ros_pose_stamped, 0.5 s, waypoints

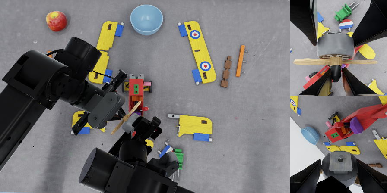R 258 20 210, 72 3 -69, -57 60 -57, 50. L 290 55 217, -9 -53 -84, -69 65 -33, 15. Camera 145 -8 766, 32 0 -95, 1 -100 0
right_pose: {position: {x: 0.2580, y: 0.0204, z: 0.2102}, orientation: {x: -0.418, y: 0.820, z: -0.165, w: 0.356}}
right_gripper: {position: 0.0496}
left_pose: {position: {x: 0.2895, y: 0.0546, z: 0.2167}, orientation: {x: 0.344, y: -0.897, z: 0.239, w: 0.144}}
left_gripper: {position: 0.0155}

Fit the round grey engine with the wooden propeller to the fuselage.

right_pose: {position: {x: 0.2593, y: 0.0211, z: 0.2111}, orientation: {x: -0.415, y: 0.820, z: -0.164, w: 0.359}}
right_gripper: {position: 0.0388}
left_pose: {position: {x: 0.2912, y: 0.0628, z: 0.2284}, orientation: {x: 0.345, y: -0.896, z: 0.238, w: 0.145}}
left_gripper: {position: 0.0267}
